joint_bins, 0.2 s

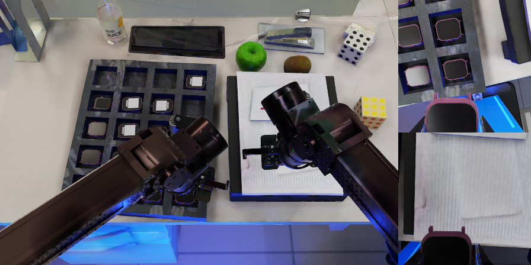R joints 29 89 86 -68 8 25, 311 -157 193, 31 2 -95, 5 -100 0, 38. L joints -50 101 95 -70 -12 -34, 267 33 178, 28 -6 -96, -26 -97 -2, 38. Camera 1 0 914, 45 0 -90, 0 -100 -1

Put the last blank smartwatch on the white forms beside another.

126 128 129 126 128 129 81 122 137 143 119 124 109 82
